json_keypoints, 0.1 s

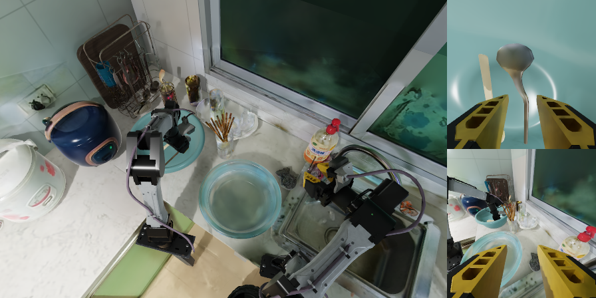R 231 -203 345, 68 69 -26, 71 -70 -1, 45. L 387 304 34, 9 -3 -100, -40 -91 -1, 41. Camera -118 -31 981, 49 13 -86, 24 -97 -1
{"right": {"points": [149.5, -285.8, 376.2, 207.9, -180.4, 345.7, 254.0, -226.0, 345.2]}, "left": {"points": [375.8, 307.9, 153.5, 374.8, 276.4, 33.7, 399.4, 332.2, 34.4]}}

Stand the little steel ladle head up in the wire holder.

{"right": {"points": [149.5, -285.7, 376.2, 207.7, -180.1, 345.8, 254.3, -226.2, 345.4]}, "left": {"points": [369.6, 306.8, 140.2, 364.2, 274.9, 20.6, 389.0, 332.2, 20.4]}}
